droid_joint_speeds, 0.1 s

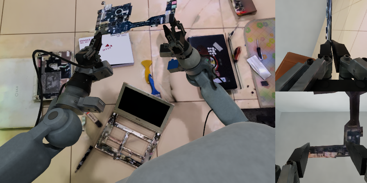R joints -67 72 23 81 -100 -32 72, 454 -195 542, 48 34 81, -81 53 25, 59. L joints 4 -27 58 -129 -4 26 -17, 490 8 538, 78 -61 -13, -35 -24 -91, 5. Camera 115 44 1202, 24 -11 -96, -39 -92 0

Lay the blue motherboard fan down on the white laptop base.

[-0.22, -0.08, 0.15, 0.14, -0.14, 0.03, -0.24, 0.41, 0.16, 0.44, 0.17, -0.20, 0.31, -0.28, -0.14, 1.00]
